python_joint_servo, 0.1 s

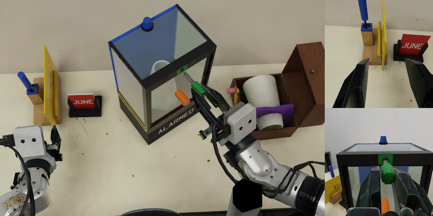R joints -69 -93 76 -40 78 -32 -23, 317 -92 275, 83 54 14, 55 -84 0, 13. L joints -9 57 12 -38 -86 47 50, 313 226 129, 91 8 -41, 9 -100 1, 40. Camera -9 2 875, 44 -4 -90, -5 -100 1
right.servo_j([-1.205, -1.625, 1.335, -0.692, 1.364, -0.562, -0.409])
right.gripper.move(0.013)
left.servo_j([-0.152, 0.989, 0.218, -0.660, -1.495, 0.815, 0.879])
left.gripper.move(0.040)

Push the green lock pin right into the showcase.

right.servo_j([-1.189, -1.575, 1.337, -0.658, 1.315, -0.592, -0.435])
right.gripper.move(0.000)
